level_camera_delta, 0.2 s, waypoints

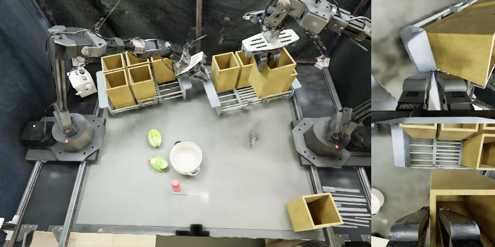R 221 537 492, 1 100 -1, 96 -1 27, 6. L 65 738 624, 72 69 -7, 68 -73 -8, 0. Camera 831, -2 87 49, 100 3 0

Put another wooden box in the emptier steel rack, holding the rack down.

R490530560501500503494 L492518496499501505503
